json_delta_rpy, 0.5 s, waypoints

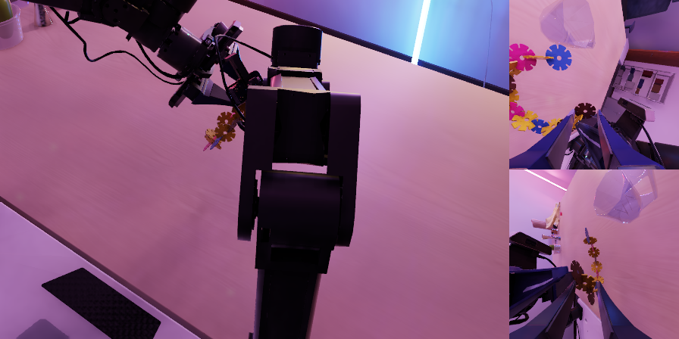R 324 -13 165, 38 72 -59, -1 -63 -78, 31. L 344 2 177, 37 -70 -61, 35 -51 79, 31. Camera -268 -476 707, 60 45 -66, 60 -80 0

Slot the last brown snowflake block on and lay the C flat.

{"right": {"position": {"x": -7.1, "y": -0.9, "z": -7.6}, "rotation": {"roll": -0.6, "pitch": 2.2, "yaw": 1.2}, "grip": 0.00}, "left": {"position": {"x": -3.8, "y": -1.6, "z": -4.0}, "rotation": {"roll": 0.4, "pitch": 1.2, "yaw": -0.8}, "grip": 0.01}}
